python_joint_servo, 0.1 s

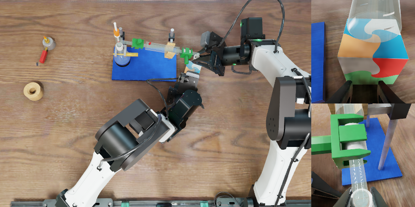R joints 1 125 85 -30 -60 -65, 455 -103 109, 18 86 -48, 98 -21 -2, 18. L joints -48 134 61 44 -28 -14, 414 -85 13, 87 -25 -43, -28 -96 -1, 27. Camera 31 33 906, 32 -1 -95, -1 -100 1
right.servo_j([0.015, 2.182, 1.492, -0.526, -1.039, -1.138])
right.gripper.move(0.018)
left.servo_j([-0.845, 2.340, 1.061, 0.767, -0.488, -0.252])
left.gripper.move(0.027)

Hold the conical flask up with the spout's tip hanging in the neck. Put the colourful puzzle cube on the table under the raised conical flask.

right.gripper.move(0.000)
left.servo_j([-0.845, 2.343, 1.082, 0.763, -0.468, -0.244])
left.gripper.move(0.026)
